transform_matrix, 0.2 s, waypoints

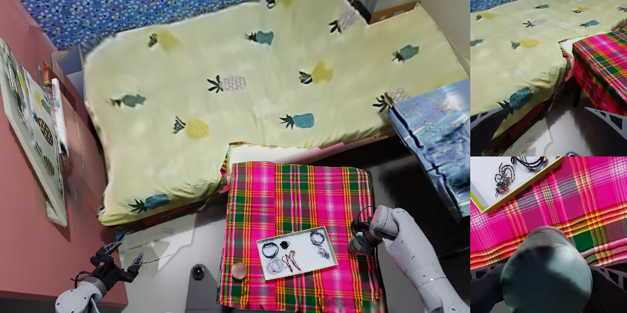R 346 -414 127, 0 0 -100, 94 -34 0, 76. L 255 416 251, 75 -29 -59, -38 -93 -2, 79. Camera 74 46 1357, 44 3 -90, 4 -100 -1
right matrix: 0.345 0.939 -0.002 0.346 0.939 -0.345 -0.005 -0.414 -0.005 0.000 -1.000 0.127; gripper: 0.076
left matrix: 0.537 -0.379 0.754 0.255 -0.240 -0.925 -0.294 0.416 0.809 -0.023 -0.588 0.251; gripper: 0.079

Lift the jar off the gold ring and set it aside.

right matrix: 0.346 0.938 -0.001 0.346 0.938 -0.346 -0.005 -0.414 -0.005 0.001 -1.000 0.119; gripper: 0.035
